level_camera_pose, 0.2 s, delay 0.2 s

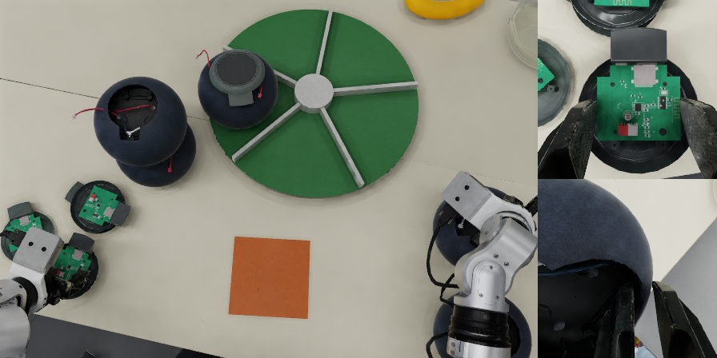R 355 716 205, 40 76 50, 47 -65 60, 11. L -318 788 124, 18 87 47, 93 0 -36, 56. Camera 842, 0 95 33, 100 0 0
R589679301540576550547435560011 L421697281518587547593500464056

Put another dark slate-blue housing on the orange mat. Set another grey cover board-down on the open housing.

R574679301525582551524444579000 L424691280523582553588506452040
